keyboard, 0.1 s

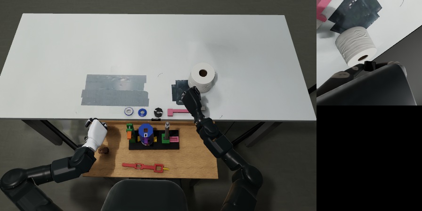R 155 976 544, 11 58 81, -75 -49 45, 16, tips -18 96 192, -10 129 185, -19 101 133, -40 110 125, -61 122 120. L -293 1019 374, -32 91 28, 66 -1 75, 83, tips 61 65 156, 54 177 155, 50 112 118, 72 114 107, 94 120 97. Camera 1145, 0 90 44, 100 0 0

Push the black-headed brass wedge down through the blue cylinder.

R> a8 r10 s2 k1 e2 j4 x16 L> z4
